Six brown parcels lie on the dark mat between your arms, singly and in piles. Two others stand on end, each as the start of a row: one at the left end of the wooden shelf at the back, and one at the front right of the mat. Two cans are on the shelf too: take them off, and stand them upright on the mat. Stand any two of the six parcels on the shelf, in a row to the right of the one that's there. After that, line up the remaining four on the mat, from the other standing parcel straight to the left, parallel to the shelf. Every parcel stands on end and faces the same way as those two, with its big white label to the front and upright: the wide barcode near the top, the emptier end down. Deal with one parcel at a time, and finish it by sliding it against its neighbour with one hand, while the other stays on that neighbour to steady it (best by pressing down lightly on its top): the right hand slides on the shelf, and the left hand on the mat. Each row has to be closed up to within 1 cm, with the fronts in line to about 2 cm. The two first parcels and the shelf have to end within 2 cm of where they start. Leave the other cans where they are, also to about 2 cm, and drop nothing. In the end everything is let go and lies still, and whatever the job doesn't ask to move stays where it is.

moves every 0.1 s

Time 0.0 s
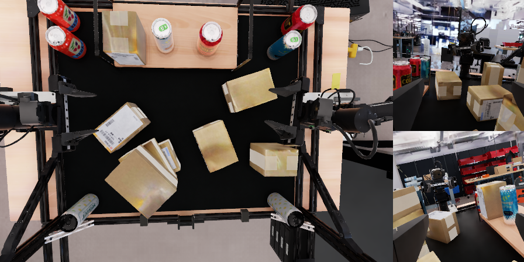C596 R554630254403487521518519597080 L449628249599488507506493400080

R498500503501501497500 L502500503501498504500
R497500506502503494500 L503500507502497508500
R492501513505506483500 L508499516505494519500
R488502520507508473500 L513500524507490528500
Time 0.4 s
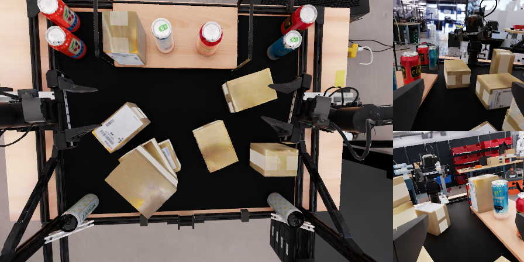C596 R552630258403502526526511596080 L451629253599506512512499401080

R485502526506509468500 L517500529507490532500
R483504527504508467500 L519500531506491533500
R482504529501507468500 L521501534503494533500
R481505530499506468500 L522501534501496532500
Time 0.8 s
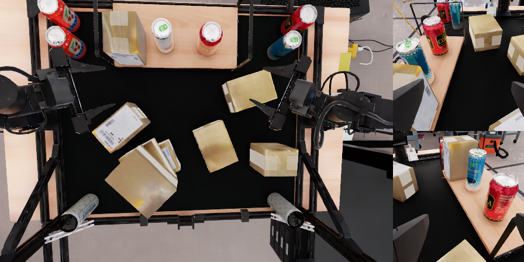C596 R545631269417542537537492593080 L459629266584548524521513403080

R480507532496505469500 L524505537499497531500
R479507534494504471500 L526505537497499530500
R478510537491504473500 L527505541495500527500
R477508538488503476500 L528507542493502524500
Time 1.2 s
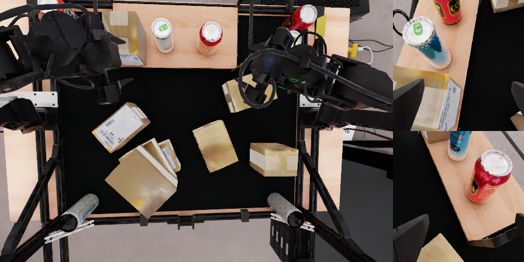C596 R536636283444575535538486592080 L469633282557580521516514402080

R477510539486502479500 L527508543491503520500
R478511540484501482500 L527509544489503517500
R482510535486501487500 L522509538490503512500
R485508529488501491500 L518508531491503508500
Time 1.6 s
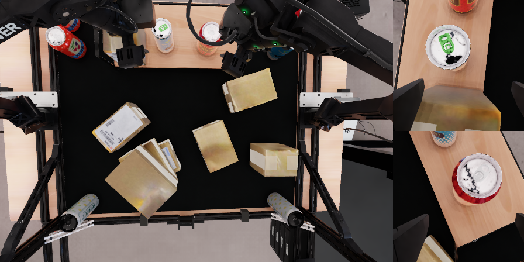C596 R528640298463591519537496593080 L478637299539592506510502401080

R490506519492500495500 L512505520494502505500
R494504512495500497500 L508503513496501503500
R497503504497500498500 L504502505
L502500502
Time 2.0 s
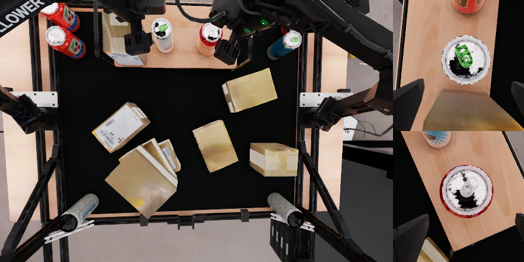C596 R526641302467594513538500593080 L481639304536593501508498400080

hold
hold
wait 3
R497507502 L503507500
R494513504 L507514502
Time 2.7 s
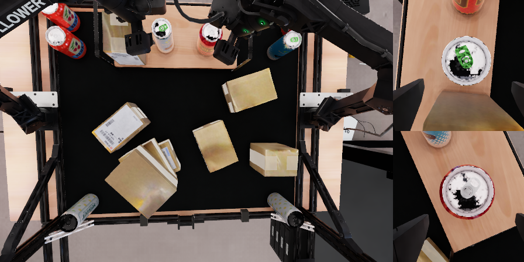C596 R525643302467594513538500593080 L482640304536593501508498400080

R492519504 L508521502
R491521503 L509521500
R492523503 L510522500
R491521504 L510522501
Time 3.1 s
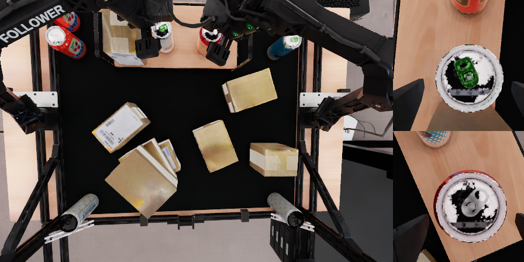C596 R522652304467594513538501593080 L485649304536593501508498400080

R493517503 L507518501
R494513502 L505513501
R497507501500500501483 L503507500500500500475
R499503501500500500483 L502502499500500500475
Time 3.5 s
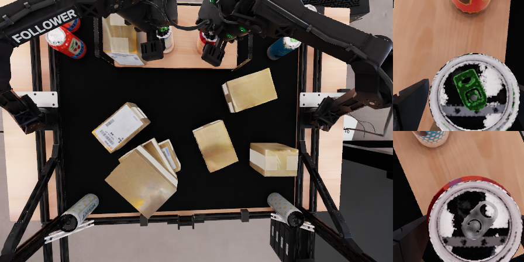C596 R520656304467594512538501593070 L487653304536593501508498400064

R501501500500500500489 L501500500501500500485
hold
hold
hold
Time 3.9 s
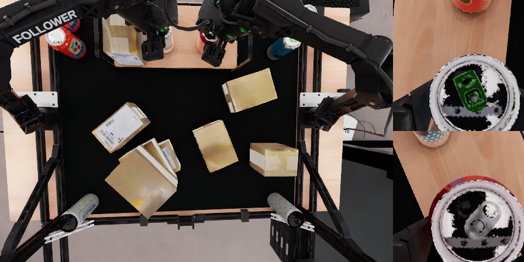C596 R520656304467594512538501593066 L487653304536593501508498400056

R500500500500500500507
R500499501501500500490 L500500500500500500482
L499500500500500500482
L500500500500500500485
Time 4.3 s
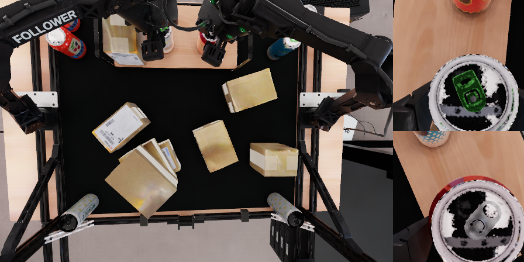C596 R520656304467594513538501593066 L487653304536593501508498400053

L500501499500500500485
L500499500500500500485
hold
hold
hold
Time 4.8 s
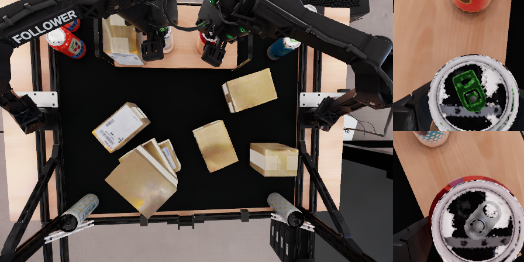C596 R520656304467594513538501593066 L487653304535594501508498400054

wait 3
R500495500 L501495500
R500490499 L500490500
R500483500 L500483500
R499477500 L499478500
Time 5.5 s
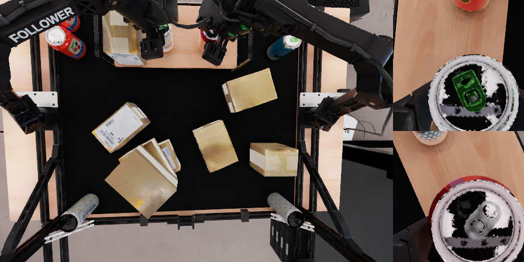C596 R520653304468594513538500593066 L487650304535594501508498400054

R499481500 L500482499
R499486500 L500489500
R500494500 L500496500
R499496500
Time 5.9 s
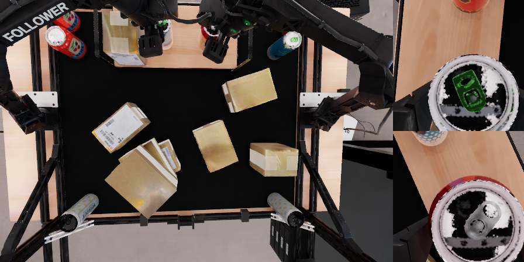C596 R520648304468594513538500593066 L487645304535594501508498400054

hold
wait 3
R503492500 L500498507500497498490
R506485499 L501497516501494498490
R513468499500502501490 L497496531501487498490
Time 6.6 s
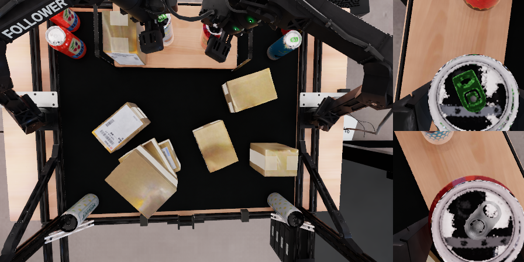C596 R522644304468594513538500592066 L487644308537593504514498401054

R517453499501503503490 L493495543501482498490
R524443500501505505490 L481498551500478499490
R528442500502506506490 L474500553500476500490
R533453502502508504490 L467501550500477500490
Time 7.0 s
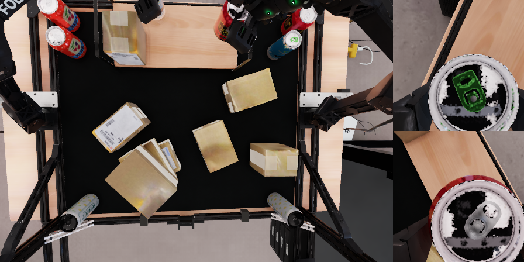C596 R531622305463591517544501590066 L479644328534593515543499410054

R535463504501509503490 L465502546500479500490
R541478508500512500490 L457501544500479500490
R546487510499514498490 L453499544500478499490
R547500514499515497490 L447500538501480499490
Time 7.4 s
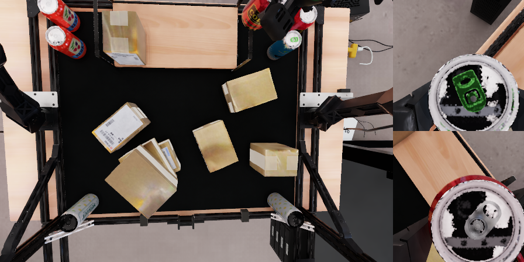C596 R545613308465591522557501582066 L463645343529593523565499424054

R545509517499515496490 L444500532501483499490
R536520520499512496490 L445502519501488500490
R529528522498511497490 L447504510500491501490
R520534521499507498490 L455507497499497502490
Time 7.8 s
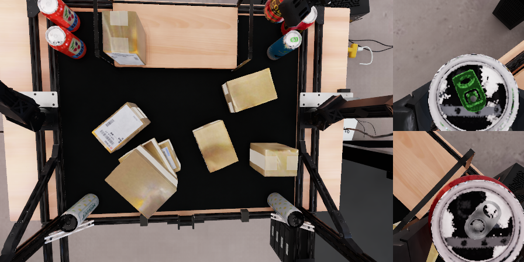C596 R562622317476593527572499570066 L438646352523593530579500439054

R515537519499503498490 L463508488499502502490
R508541514499497499490 L474510478499509502490
R505545511499494499490 L480512472499514502490
R498551503499488500490 L492517459499523501490
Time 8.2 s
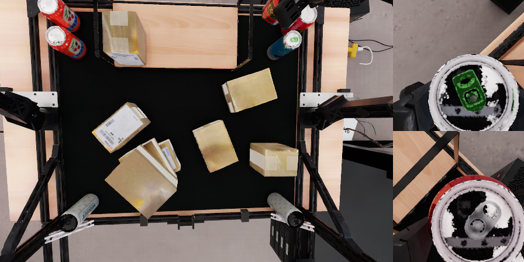C596 R565636322476594525570499572066 L429649344525594525572500431054

R494555498499484500490 L500521450499529500490
R490551492499482500490 L507522448500531500490
R489543489500483501490 L510519450500529499490
R490531489500486501490 L509515461499522499490
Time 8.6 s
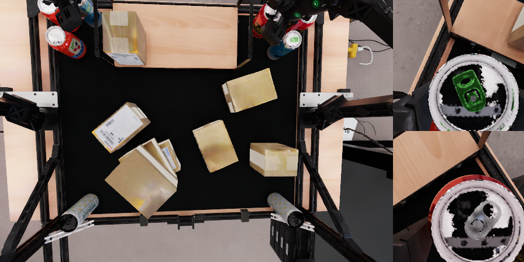C596 R562658318470594516550501587066 L431657322535593511536498407054

R492522490500489501490 L507511471499517499490
R495515495500494501490 L504510485500509500490
R498513497 L502511493500504500490
R499513499 L501511498
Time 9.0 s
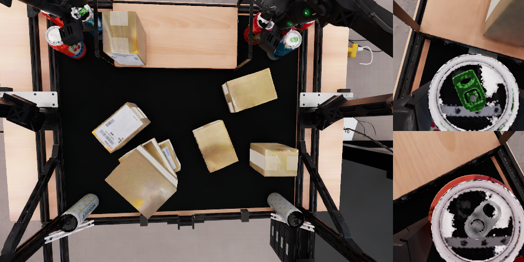C596 R560664316467593514543501591066 L433661316536593506524497403054

R500513499 L500512499
R500511500 L500512499
R500510500 L500510500
R500506500 L500505500
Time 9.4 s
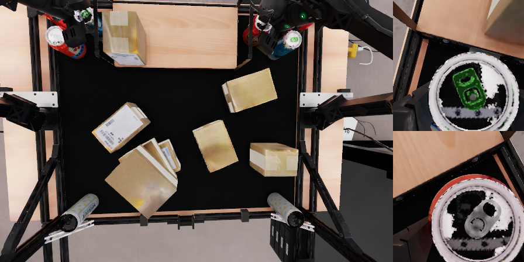C596 R560667316466593514542501591066 L434664316538592507524498403054

R500504499 L499504499
R501504499 L499504499
R501504499 L499503499
R501504499 L499503499
R501504499 L498504499
R501504499 L498503499
R500504499 L500503498
R500504498 L499504499
R501503499 L498504499
R501503499499500500507 L498503499499500501514
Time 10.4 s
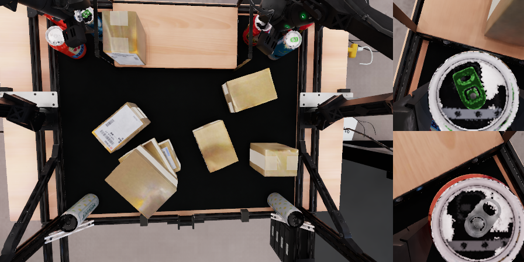C596 R560667316466593514543501591066 L434664316538592507524498403054

R501502499 L499502499
R501502498499500499514 L499501499500500501519
R501501499499500499510 L500499500500500500509
R503496499500500499510 L497495499500500500510
